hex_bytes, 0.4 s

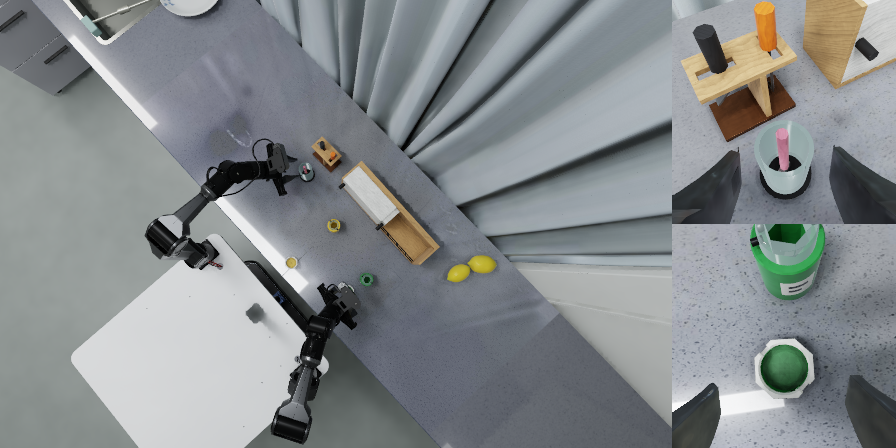R 29 1222 -122, 35 88 32, 64 2 -77, 63. L -136 1171 299, 74 64 20, 27 0 -96, 50. Camera 1299, 0 100 10, 100 0 0

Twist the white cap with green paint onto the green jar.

8057FD7FC8048067F662D800800800800800800855
